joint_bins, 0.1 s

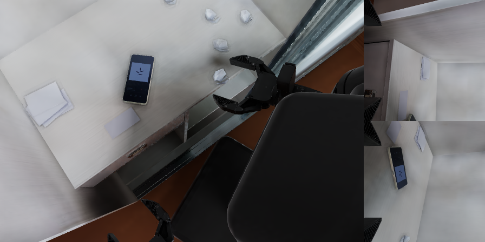R joints 74 -10 -5 -147 -7 -4 2, 260 -229 294, 94 14 -30, 15 -99 1, 108. L joints 66 16 -1 -138 5 -5 3, 264 202 249, 94 -16 -29, -17 -99 -1, 108. Camera 180 57 949, 13 -19 -97, -83 -56 0

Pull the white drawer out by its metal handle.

128 128 128 128 128 128 128 255 115 126 119 145 122 125 128 234
